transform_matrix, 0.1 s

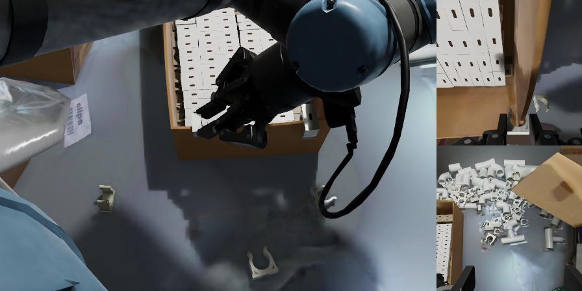R 379 -359 442, 50 1 -87, 1 -100 0, 87. L 324 3 119, -3 67 -75, -100 -5 0, 25. Camera 3 -6 718, 43 -1 -90, -1 -100 0
right matrix: 0.866 0.015 0.500 0.379 0.010 -1.000 0.011 -0.359 0.500 -0.005 -0.866 0.442; gripper: 0.087
left matrix: 0.038 -0.999 -0.032 0.324 -0.744 -0.050 0.666 0.003 -0.667 -0.001 -0.745 0.119; gripper: 0.025

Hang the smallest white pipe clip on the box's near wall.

left matrix: 0.037 -0.999 -0.034 0.324 -0.745 -0.050 0.665 0.003 -0.666 0.001 -0.746 0.117; gripper: 0.004
